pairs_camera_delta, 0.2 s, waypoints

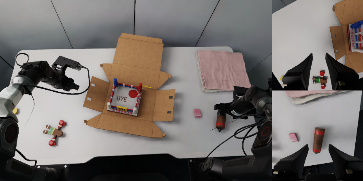R 408 109 828, -3 40 91, 99 16 -4, 64. L -301 -27 809, 7 17 98, 93 34 -13, 40. Camera 859, 3 -41 -91

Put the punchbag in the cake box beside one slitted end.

R: rotation rx=-0.8 ry=+0.2 rz=+0.2 | L: position x=-73 y=+12 z=-4 rotation rx=+2.7 ry=-10.8 rz=-19.3 grip=+6
